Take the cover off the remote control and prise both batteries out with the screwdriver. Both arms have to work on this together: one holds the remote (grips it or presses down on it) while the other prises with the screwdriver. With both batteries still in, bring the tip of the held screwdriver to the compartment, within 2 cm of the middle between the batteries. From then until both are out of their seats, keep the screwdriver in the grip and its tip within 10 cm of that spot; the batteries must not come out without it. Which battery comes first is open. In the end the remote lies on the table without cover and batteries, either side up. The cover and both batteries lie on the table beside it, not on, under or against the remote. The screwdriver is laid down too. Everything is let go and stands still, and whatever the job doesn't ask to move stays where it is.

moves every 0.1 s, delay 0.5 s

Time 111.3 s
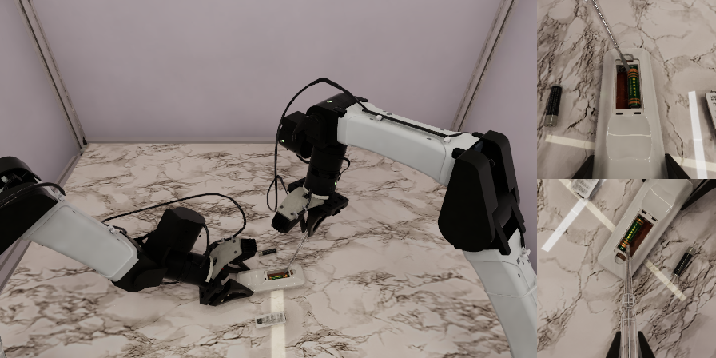C541 R519633369485597484429501571013 L492656354580558514516502401051

R498502498 L505500486497507499490
R498502498 L505500486497507499490
R498502498 L505500486497507499490
R498502498 L505501486497507499490
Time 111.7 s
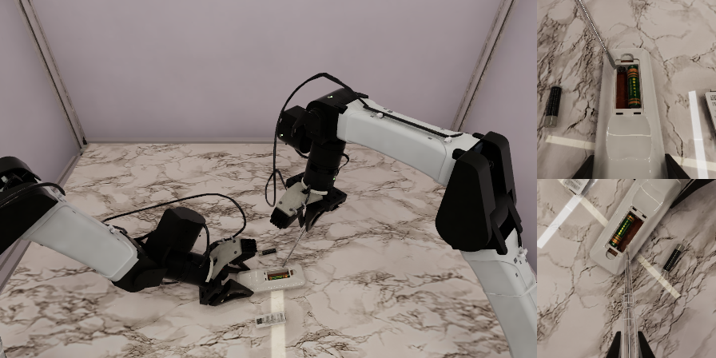C541 R519633369486598484429501570013 L492656354580558514515503401051

R498502498 L505501487497507499490
R498502498 L505501487497506500490
R498502498 L504500488498506500490
R498502498 L504500488498506500490
L504500488498506500490
R499498499 L504500488498506500490
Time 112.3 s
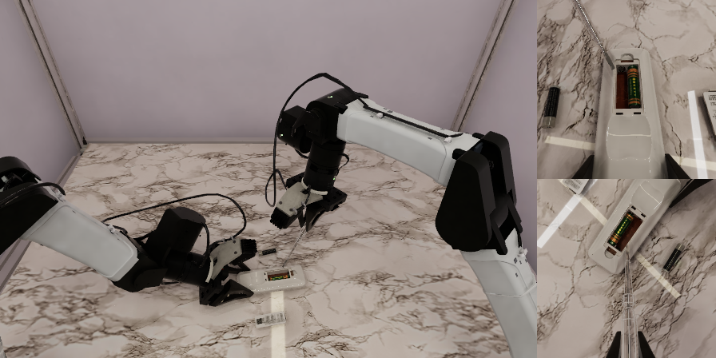C541 R519633369486598484429501570013 L492656354580558513514502401051

R499498499 L504501488498506499490
R499498499 L504500488498505499490
R499498500 L504500488498505499490
R500497500 L504500488498505499490
